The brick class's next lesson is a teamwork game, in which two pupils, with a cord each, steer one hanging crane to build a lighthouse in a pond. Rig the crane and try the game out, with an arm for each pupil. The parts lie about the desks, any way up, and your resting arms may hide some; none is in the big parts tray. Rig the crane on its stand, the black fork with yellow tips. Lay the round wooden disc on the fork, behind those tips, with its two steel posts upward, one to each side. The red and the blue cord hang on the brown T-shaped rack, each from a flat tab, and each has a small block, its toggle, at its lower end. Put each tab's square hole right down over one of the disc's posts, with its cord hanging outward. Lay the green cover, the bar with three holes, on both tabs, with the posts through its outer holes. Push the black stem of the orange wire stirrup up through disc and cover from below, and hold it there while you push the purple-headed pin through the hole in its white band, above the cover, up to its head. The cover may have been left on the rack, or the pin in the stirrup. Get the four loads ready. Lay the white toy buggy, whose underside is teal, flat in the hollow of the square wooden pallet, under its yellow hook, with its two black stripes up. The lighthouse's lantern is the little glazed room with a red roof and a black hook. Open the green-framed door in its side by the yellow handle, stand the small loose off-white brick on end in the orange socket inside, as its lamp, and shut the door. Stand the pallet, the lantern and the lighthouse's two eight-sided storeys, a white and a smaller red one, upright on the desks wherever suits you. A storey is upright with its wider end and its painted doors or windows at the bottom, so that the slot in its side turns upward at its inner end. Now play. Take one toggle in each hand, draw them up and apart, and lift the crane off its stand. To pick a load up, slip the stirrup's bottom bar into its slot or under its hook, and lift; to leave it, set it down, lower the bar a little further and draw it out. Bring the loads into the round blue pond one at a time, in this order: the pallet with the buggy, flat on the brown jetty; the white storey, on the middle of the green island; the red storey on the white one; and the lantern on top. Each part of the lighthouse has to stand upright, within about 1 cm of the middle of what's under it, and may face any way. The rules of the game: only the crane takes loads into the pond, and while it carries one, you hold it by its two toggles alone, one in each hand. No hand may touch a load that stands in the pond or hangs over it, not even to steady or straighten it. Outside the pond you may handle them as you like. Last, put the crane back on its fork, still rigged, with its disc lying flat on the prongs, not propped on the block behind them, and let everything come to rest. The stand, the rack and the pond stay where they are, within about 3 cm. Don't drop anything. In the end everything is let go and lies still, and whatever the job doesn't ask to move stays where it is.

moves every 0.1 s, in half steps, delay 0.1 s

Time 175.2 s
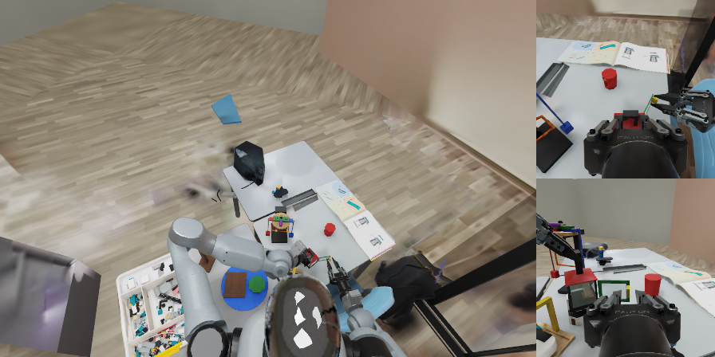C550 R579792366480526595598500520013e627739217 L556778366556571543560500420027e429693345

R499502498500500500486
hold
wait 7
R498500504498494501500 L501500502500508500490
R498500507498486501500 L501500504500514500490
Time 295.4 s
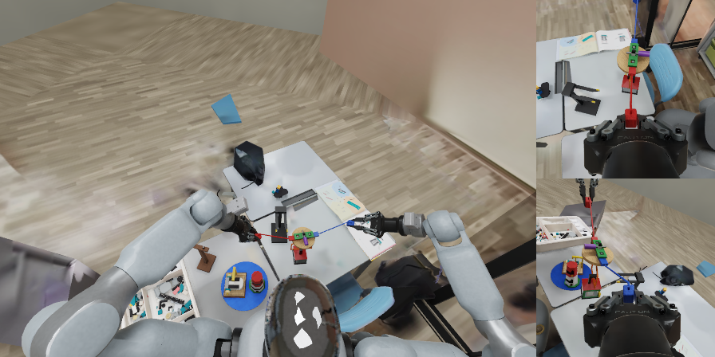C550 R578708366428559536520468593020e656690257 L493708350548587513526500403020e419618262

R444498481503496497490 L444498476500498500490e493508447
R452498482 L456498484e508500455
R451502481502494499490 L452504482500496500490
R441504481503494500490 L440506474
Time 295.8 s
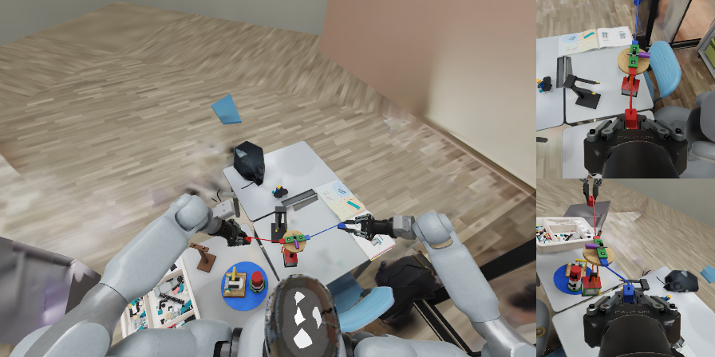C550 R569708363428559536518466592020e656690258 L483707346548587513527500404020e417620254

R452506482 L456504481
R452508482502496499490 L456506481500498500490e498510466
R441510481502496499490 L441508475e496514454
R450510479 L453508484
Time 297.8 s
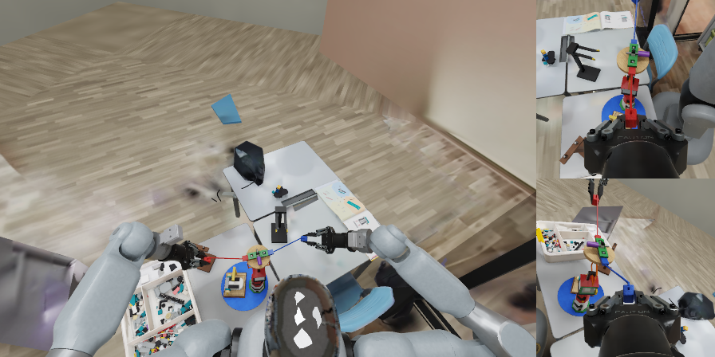C550 R535712353426559532508460591020e655688269 L451713331548586515531499405020e413631231

R491508495502498499490 L486502499
R493506495 L489502499
R497506497 L493500501e512492496
R500504500 L496498501e513490497
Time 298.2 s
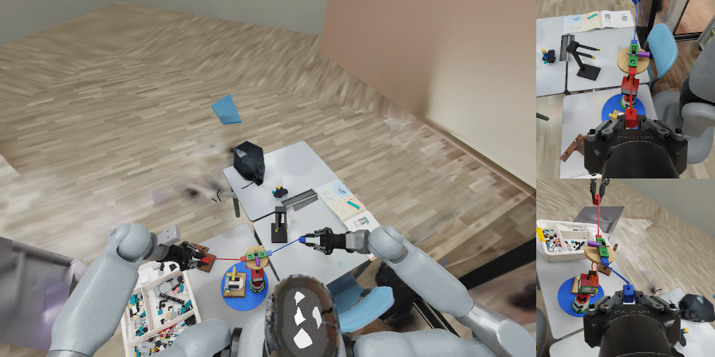C550 R533713352426559532507459591020e655688270 L450713330548586515531499405020e413631230

R500504500 L494500499
R500504500 L496500501
R500504500 L496500501
R500504500 L496500501
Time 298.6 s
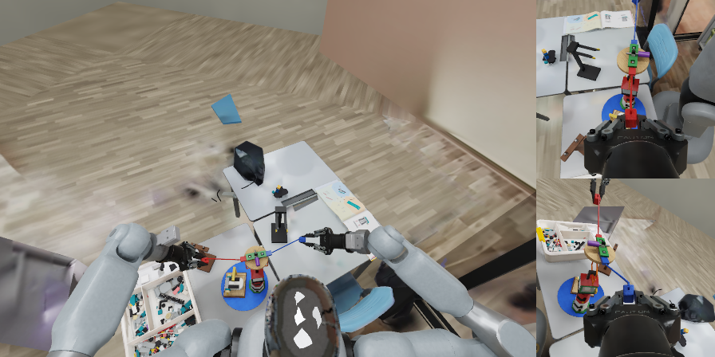C550 R533713352426559532507459591020e655688270 L450713330548586515531499405020e414630230

R500504500 L496500501
L497500503
L497500503
L497500503
L496500501
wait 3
R500502500 L498502501
R500504500 L498504501
R500508500 L498508501
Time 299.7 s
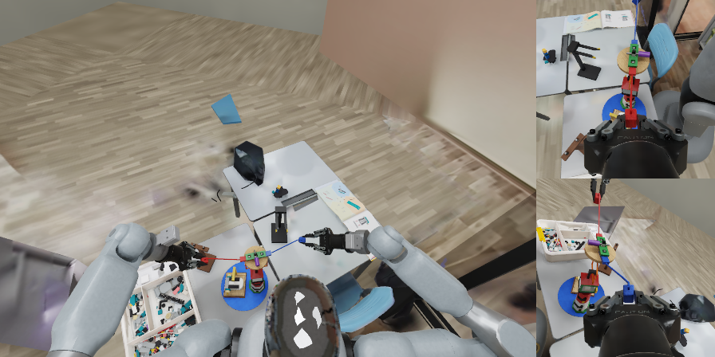C550 R533714352426559532507459591020e655688270 L449713330548586516532500405020e414630230

R500510500 L500512500
R499514498 L502516499
R499516498 L502518499
R500518497 L502518499
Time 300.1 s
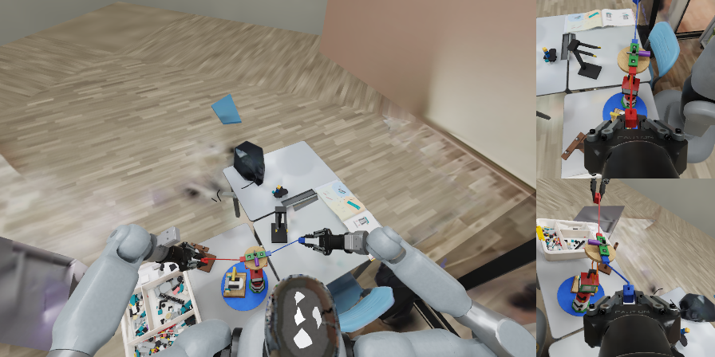C550 R533717353426559532507459591020e655689270 L449716331548586516532500405020e414630231

R502516499 L502516499
R500516497 L501516502e501494507
R501516494 L503518503e500494510
R502516490500504500490 L499518506500504500490
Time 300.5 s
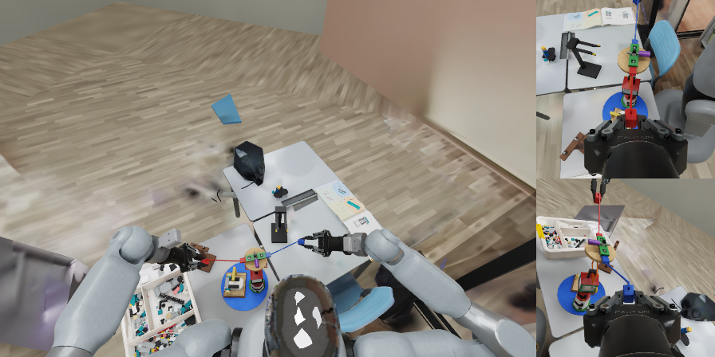C550 R533719352426559532507459591020e655689268 L449719331548586516532500405020e412630233

R503516487500508500490 L499516508500508500490
R502518480499508498490 L500514516499510498490
R501516476497510500490 L498514520500510500490
R499514483498510501490 L498512523500510500490
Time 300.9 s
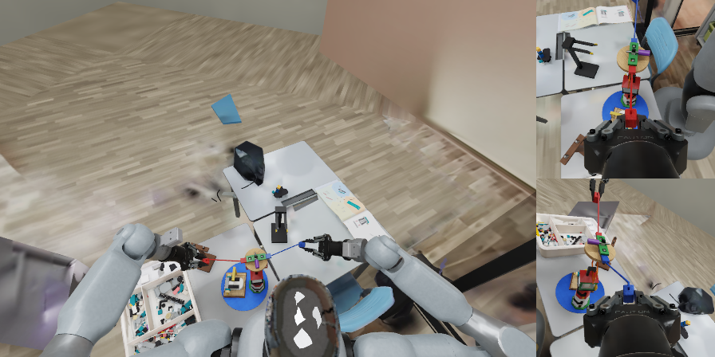C550 R534722351428559538514459590020e656690265 L448723334549587512526499403020e409631238

R497514490500508500490 L499510527500510500490
R497510503 L498506530502506499490
R496506511 L497502528
R497504515 L497500525
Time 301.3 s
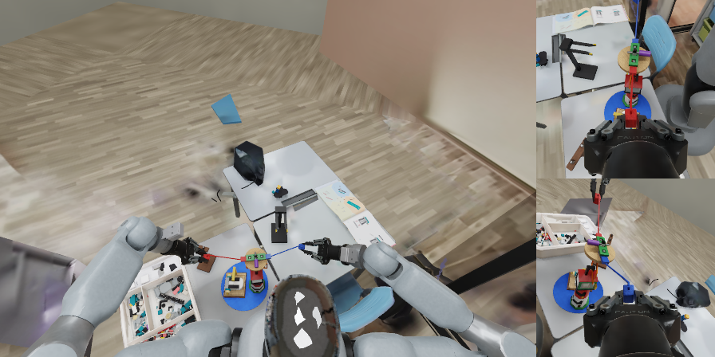C550 R534724351430558540517459590020e656690263 L448724339549586510521500402020e406631245

R499502508 L500500516
R499502508 L500500513
R498502510 L500500513
R497500513 L500500513
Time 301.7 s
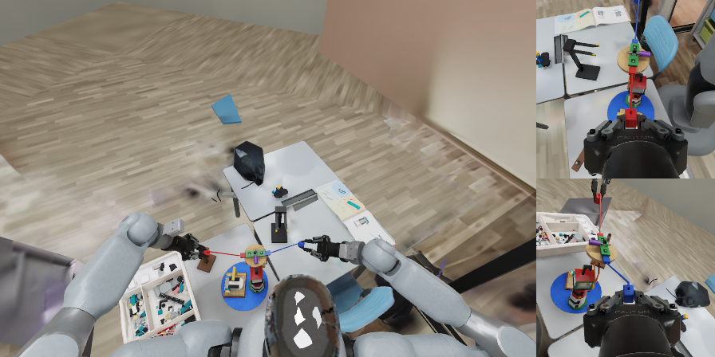C550 R534724354430559540517459590020e656690266 L447724342549586511521500402020e405632248

R497500513 L500500513
R499500508 L499500511
R498502507 L499500511
R498502507 L500500510
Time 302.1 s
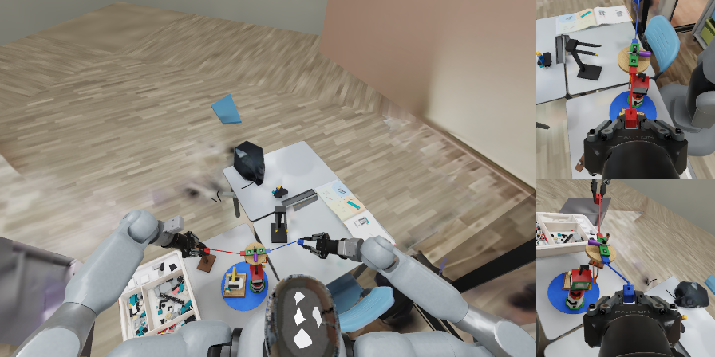C550 R533724356430558540517459590020e655690269 L447724344549586511521500402020e404632250

R498502504 L501500507
hold
hold
hold
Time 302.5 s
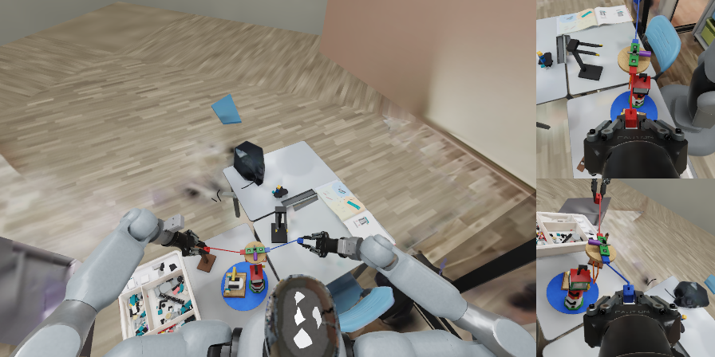C550 R533724356430559540517459590020e655689270 L447724345549586511521500402020e403632251

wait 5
R503500500497500500490 L504500502500502500490
R505500503493498501490 L508500507499504498490
R513498513493498503490 L513500516500506497490
R520494522493498503490 L517498525500506497490
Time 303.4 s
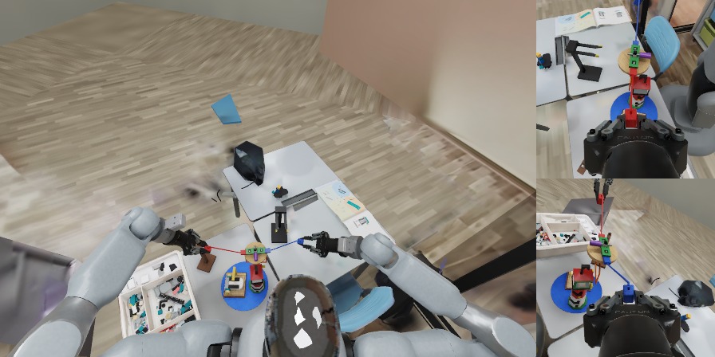C550 R535725357428560536516463592020e655689271 L449724347551586509518499402020e402632256

R528496529491498502490 L526498533500508497490
R532496533491498502490 L531498539502508496490
R541498541490500503490 L538500547502508496490
R548500546490500503490 L543502553500508497490
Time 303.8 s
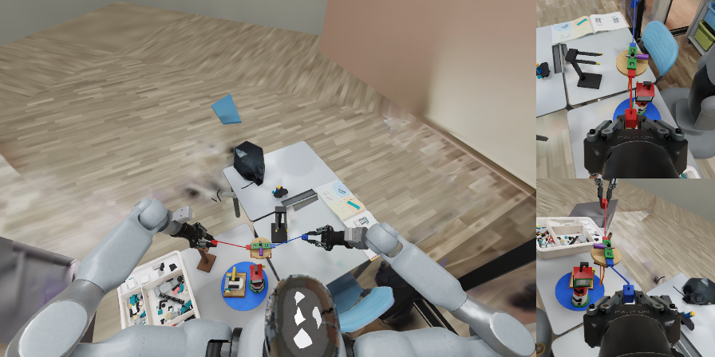C550 R541725363427561530514471595020e655689273 L456725356553584506513499401020e401633266

R532498533 L526502535500506497490
R531504532494502502490 L525506537500506497490
R538512534491498505490 L536510548500508497490
R535510533493500503490 L530508537502506499490
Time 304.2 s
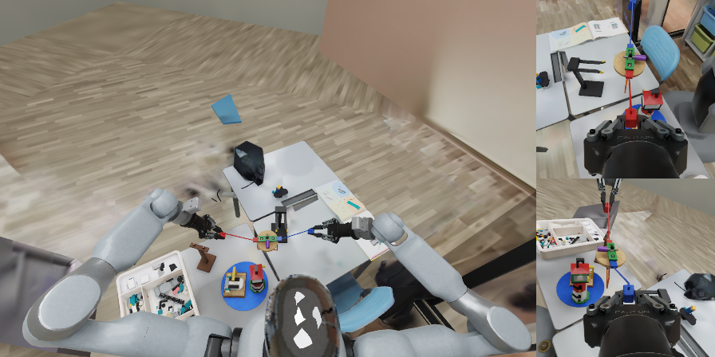C550 R547726369425561526514476596020e654689276 L462726363555583503508498400020e402634277

R534518532493500503490 L527514537503506497490e501512548
R535526533490498503490 L535526543502508496490e503518564
R531524529491500502490 L525522531500506497490
R529526526494500502490 L524524530500506497490
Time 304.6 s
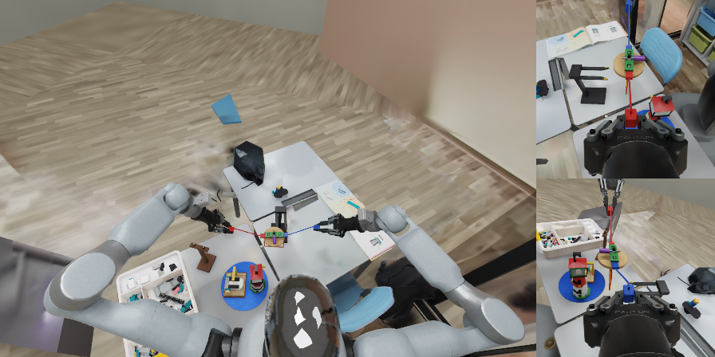C550 R553730375424561522513482597020e654690280 L468731370557582502504499400020e403635289

R531540526491498502490 L530538537502508496490
R525534521491500502490 L520532525500506497490
R521534519493498503490 L518530522500506497490
R519538518493496503490 L521536526500506497490
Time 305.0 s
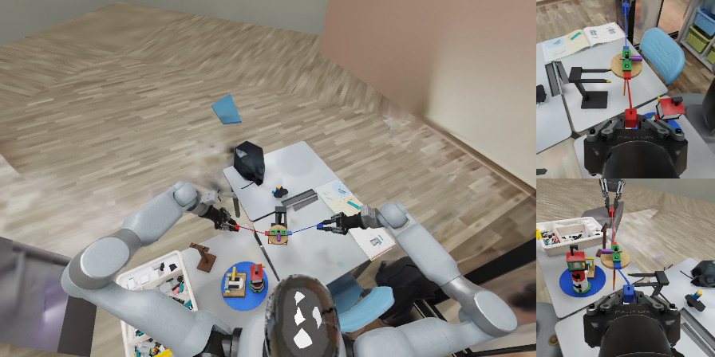C550 R558738379422561516511488599020e652692284 L474739377559581499499500400020e406638299

R519536518491500502490e494520521 L515534519
R514528514494500502490e494522518 L511524517502504499490
R510524512495498504490 L511524514
R510524510494498502490 L509524511499504498490
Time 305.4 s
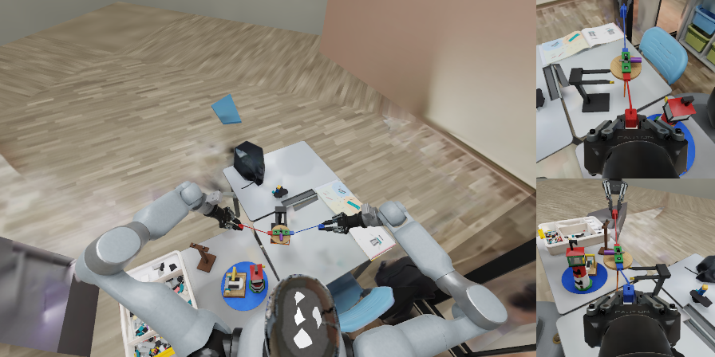C550 R561744381421560513510492599020e651694287 L476744380560580498497500400020e407640305

R509516508 L506516508e498516517
R507512505497498503490 L505512506502502499490e496514511
R505510503494498502490 L504510505
R505510506 L505510503500504497490
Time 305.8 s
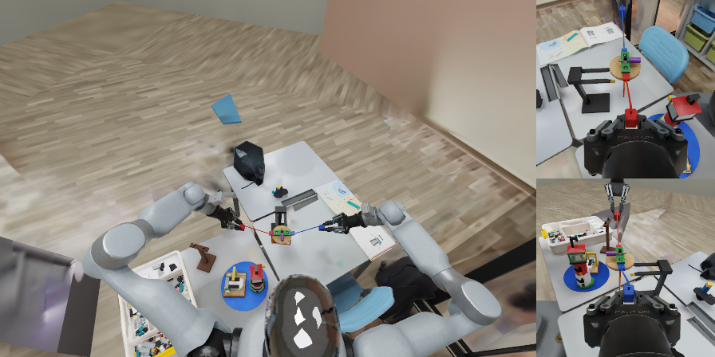C550 R562747382421560510509495599020e651695290 L477747381560580497496500400020e408643309

R504508505497498503490 L504510505
R504508502 L503510503
R505508503496498501490 L504508505500504500490
R504506502494496502490 L504508505
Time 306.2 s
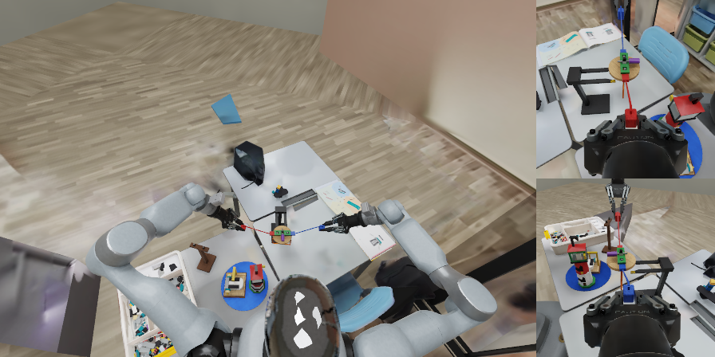C550 R563749383420559507507498600020e650696293 L478750382561579496494500400020e408644311

R501502504 L501504502
hold
hold
hold
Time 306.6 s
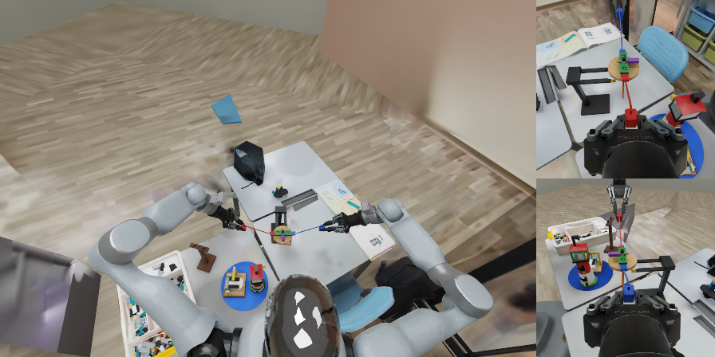C550 R563750384419559506507499600020e649696295 L478750383561579495493500400020e409645312

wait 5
R500500503 L500500503
R499502506 L499502506
R500504513 L499504514
R500506518 L499506521
R500508528 L500506531
R501510536 L499504537
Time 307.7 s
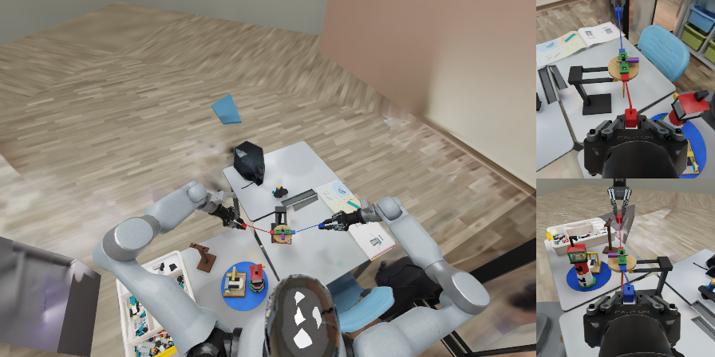C550 R562750387419559505506499600020e647697298 L478751386561579495493500400020e411646315

R502508540 L498504542
R503506542 L498502545
R502506544 L497502547
R504504546 L497502547
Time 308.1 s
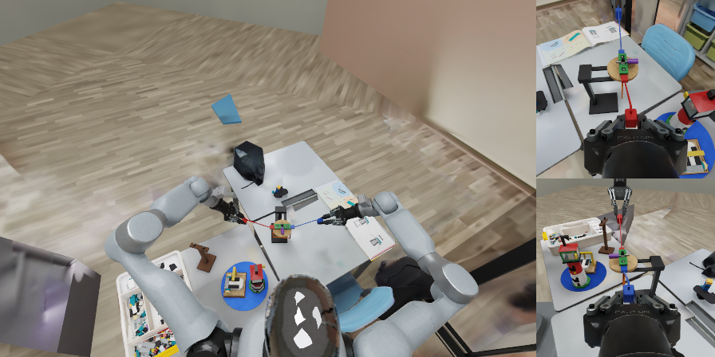C550 R562752396419558505506500600020e643698305 L478752395561579495492499400020e414649321

R503500529 L498500530
R505502525 L497500525
R503504526 L499504527e503520516
R500502523 L498504523e500518513
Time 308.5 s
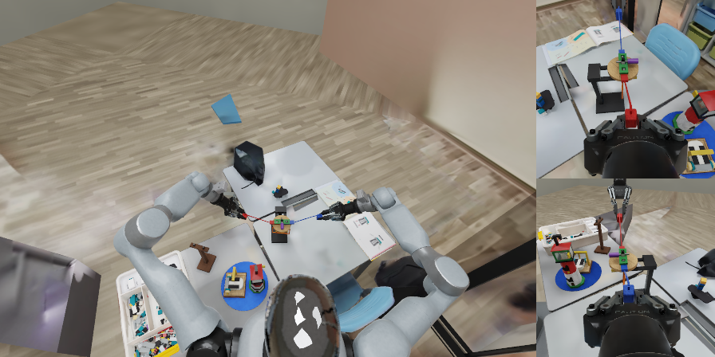C550 R562753401419558505506500600020e640698310 L478753400561579495492500400020e416651325

R501504517 L498504517
R503508516e492488512 L498508517
R502508512e493486511 L499508511
R503508510 L499506508
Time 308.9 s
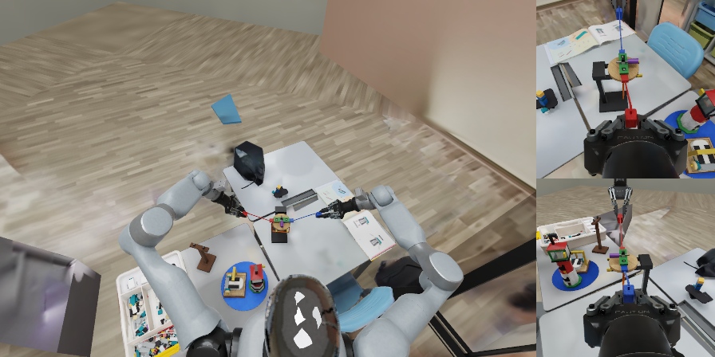C550 R562754403419559505506500600020e638698312 L478754403561579495493500400020e417654327

R501506507 L501508507
R501506504 L501510504
R500508503 L501508502
R498512501 L501508502
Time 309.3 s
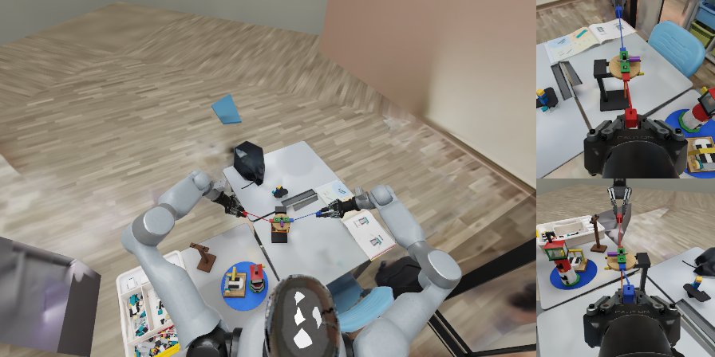C550 R563755405419559506507499600020e638698313 L477756403561579495493500400020e418655328

R499512498 L501508502
R499508498 L501506502
R499504498
Re500490503
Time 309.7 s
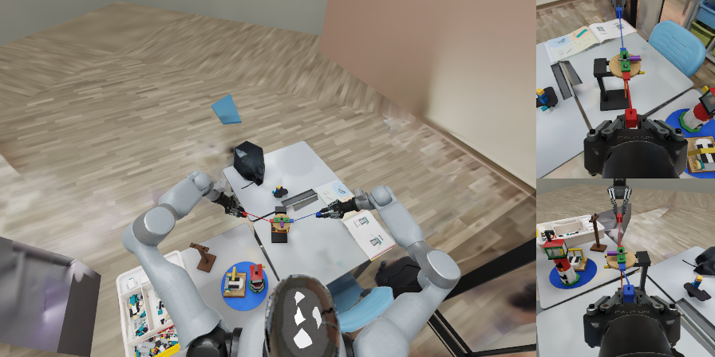C550 R563756404419559506507499600020e638698313 L477757404561579495493500400020e418655328

R497504500e500490503
hold
hold
hold
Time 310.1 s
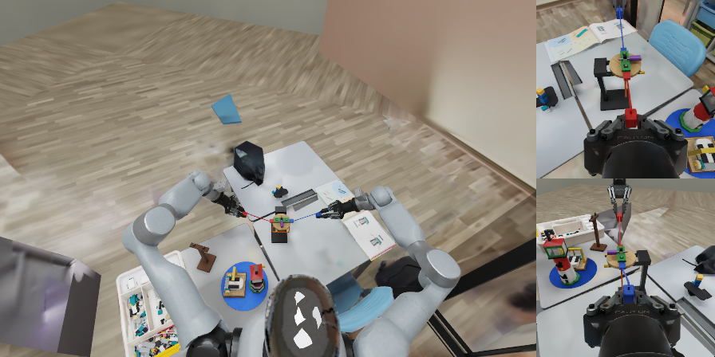C550 R563757404419559506507500600020e638697313 L477757404561579495493500400020e418655328

hold
hold
hold
hold
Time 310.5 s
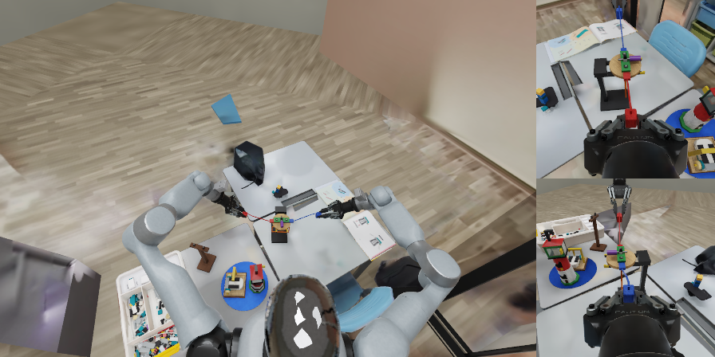C550 R563757404419559506507500600020e638697313 L478757404561579495493500400020e418655329

hold
hold
hold
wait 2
R504522499 L497522500
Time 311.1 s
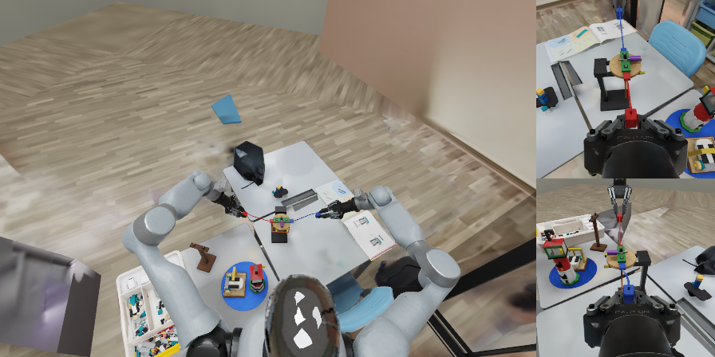C550 R562757404419559506507500600020e637698314 L478757404561579495493500400020e418656329

R507546499 L494546499
R509570498 L493566495
R507580497 L493570498
R509572498 L493564501
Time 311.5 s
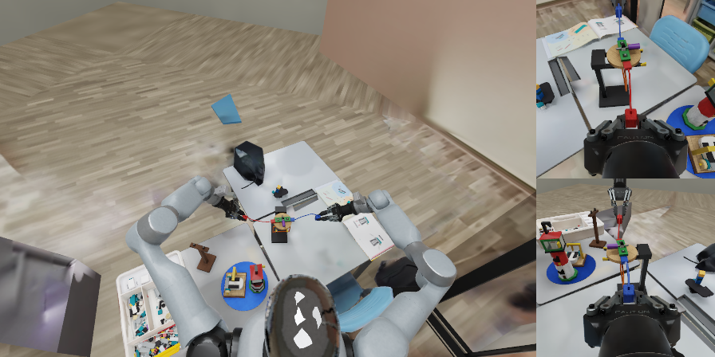C550 R563769405419558506506499600020e636702315 L477770403562579495493500400020e418662332

R503572497 L498564501
R493574498 L507566502
R489574496 L510564500e504542517
R482570497 L521560501e507542518
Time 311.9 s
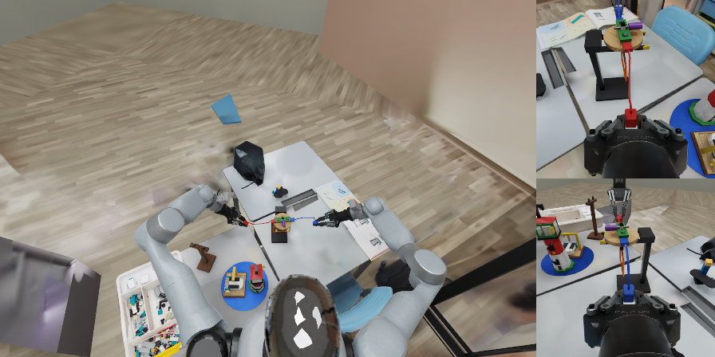C550 R562781405419558506506499600020e633707317 L478782403561579495492500400020e420668336

R475570497 L528560503
R471566496 L528558500
R466562496 L534552501
R462560497 L541552503
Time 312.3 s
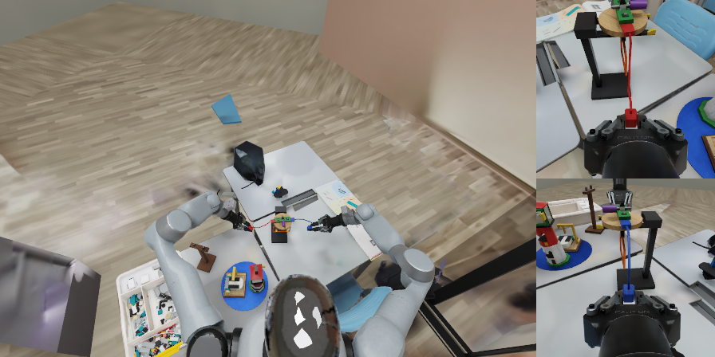C550 R555793405419558506507499600020e629713320 L485794403561579495493500400020e424676340

R461558496e477540506 L544548500
R458548496e478538505 L544540500
R458536498 L544530503
R462528497 L538524503
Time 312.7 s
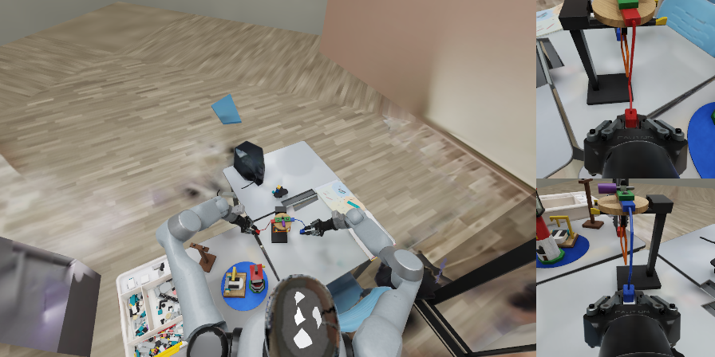C550 R546802405419559506506499600020e624718322 L494803403561579495493500400020e429681344

R469524497 L530518502
R480518498 L518514500
R485516497 L517510502
R489516499 L514508501
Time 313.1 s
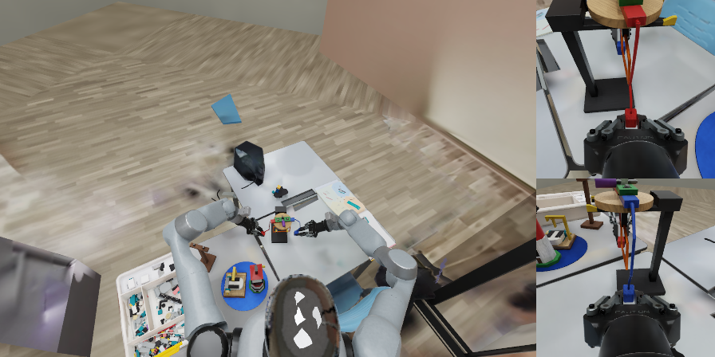C550 R540805405419558506506499600020e621721323 L500806403561579495493500400020e432684346

R489514496 L514508501
R492514496 L511506501
R492512496 L510506502
R491512495 L510506502
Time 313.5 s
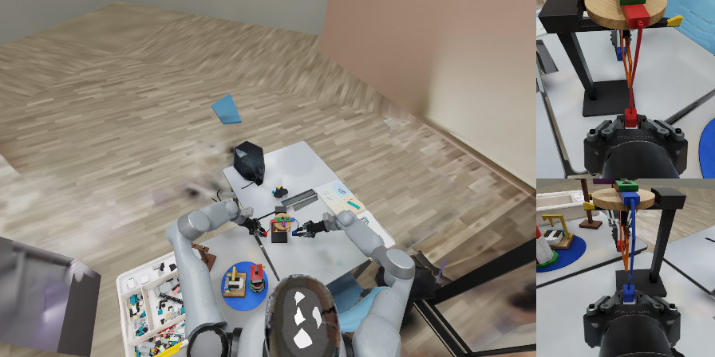C550 R537806405419558506507499600020e620721324 L503807403561579495493500400020e434685346

R492512496 L510506502
R492512496 L508506501
R496510495499500498525 L503502500500500500525
R503508497499502498525 L498502501500500500525e493506498
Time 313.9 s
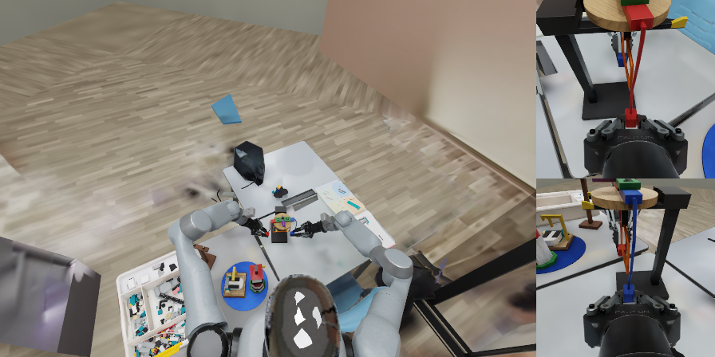C550 R535807405419558506506499600022e619722324 L504808403561579495493500400022e435685347

R505506496499502498521 L497500503500500500521
R505506496499500498506 L496500501500500500507
R505506496 L496500501
R503506497
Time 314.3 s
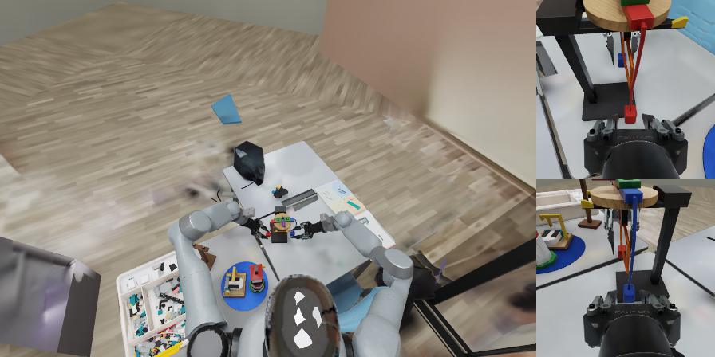C550 R536807405419559506507499600042e620722324 L505808403562579495492500400043e434686346

R503504497
R503504497
R503504497
R503504497
R503504497
R503504497
R502504499
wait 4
R522484498 L488486502
R544466498 L478470502
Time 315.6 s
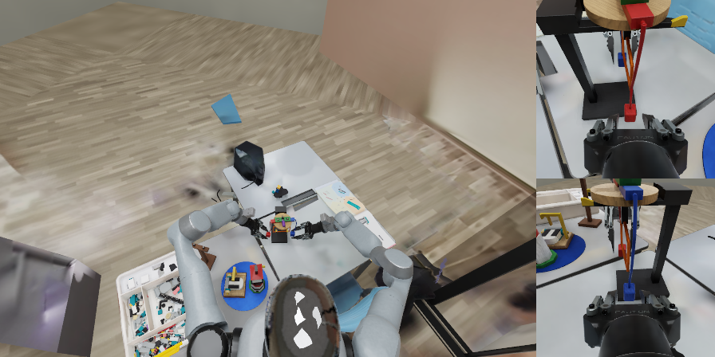C550 R537807403420559505506500600042e622720323 L503807403562579495492500400043e433684346

R568436501 L465448505
R574414502 L460436502
R561418502 L457430501
R547434503e530482476 L459430500
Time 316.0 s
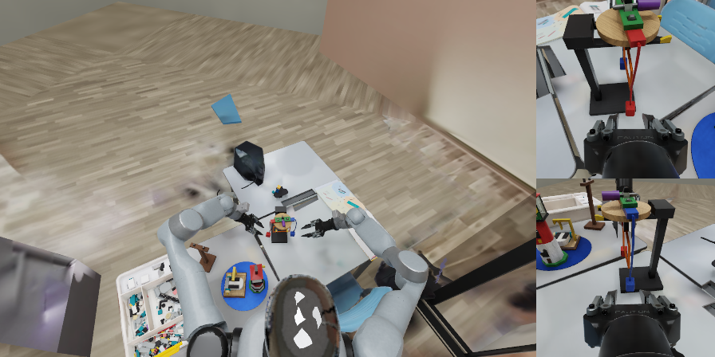C550 R552794403420560506507500600042e628715319 L496794405562578495492500400043e428678343

R520464502e513496487 L473454499
R504484505 L486480499
L495492494
L493490498
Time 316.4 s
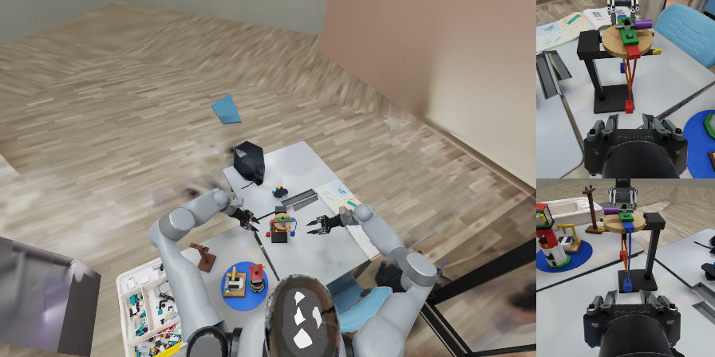C550 R554790403420559506507499600042e631713317 L492787405562578495492500400043e424673340

L493490501
L492492499
L493492498
L496494498
